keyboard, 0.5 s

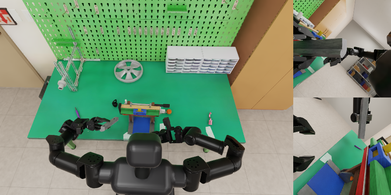R 18 1241 462, -87 46 16, 43 56 71, 53. L -268 1138 510, 100 -2 -5, -2 72 -69, 37. Camera 1428, 0 84 54, 100 0 0

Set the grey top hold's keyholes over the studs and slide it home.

L> d3 r16 s4 k3 q1 l8 x13
